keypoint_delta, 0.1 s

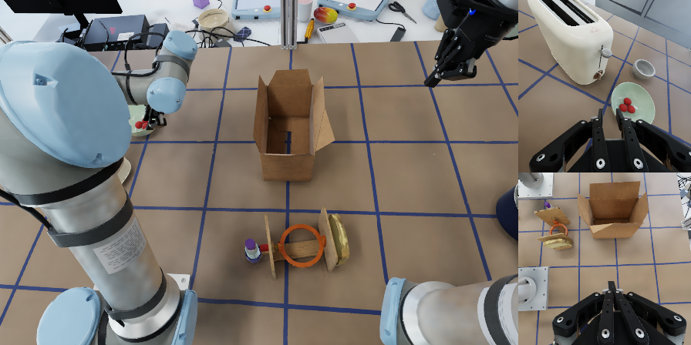R 326 464 467, -26 97 2, 8 0 100, 0. L -397 675 578, -59 81 -5, -35 -20 91, 30. Camera 775, -7 87 49, 100 8 0

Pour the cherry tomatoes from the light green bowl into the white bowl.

R500500500500500504500500495 L495504502500499495498498504
